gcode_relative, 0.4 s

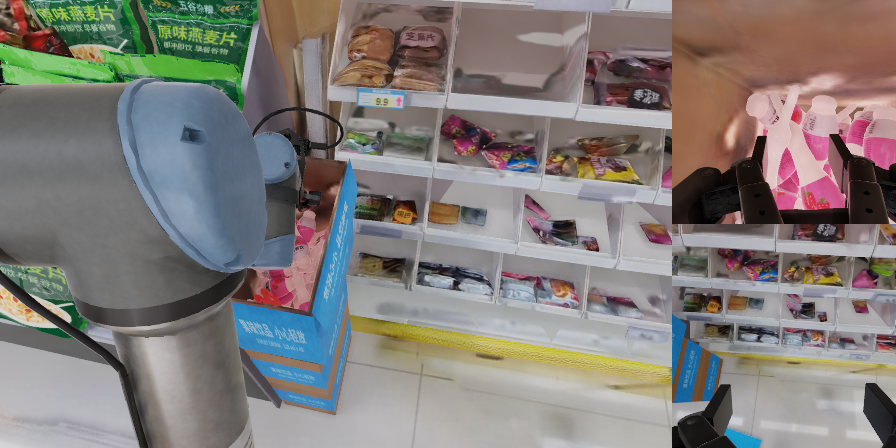R 369 -332 576, 49 2 -87, 2 -100 -1, 88. L 595 221 116, 37 12 -92, 2 -99 -12, 44. Camera 69 3 900, 52 12 -84, 13 -99 -6

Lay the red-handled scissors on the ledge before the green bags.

T2 G91 G1 X-62.8 Y-3.0 Z4.9 A0.4 B6.5 C26.5 S44.0
